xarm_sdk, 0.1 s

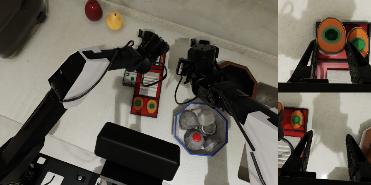R 484 -77 163, 67 16 -72, 17 -98 -5, 48. L 515 84 59, 59 9 -80, 16 -99 0, 40. Camera 156 0 781, 27 8 -96, 32 -95 1
right.set_servo_cartesian([484.4, -77.3, 162.6, -175.9, -43.5, 7.2])
right.set_gripper_position(403)
left.set_servo_cartesian([515.5, 84.4, 58.7, 180.0, -36.6, 9.1])
left.set_gripper_position(338)

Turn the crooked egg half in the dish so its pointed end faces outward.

right.set_servo_cartesian([484.6, -80.1, 163.5, -176.2, -43.4, 7.7])
right.set_gripper_position(397)
left.set_servo_cartesian([515.6, 84.4, 59.0, 180.0, -36.6, 9.1])
left.set_gripper_position(305)
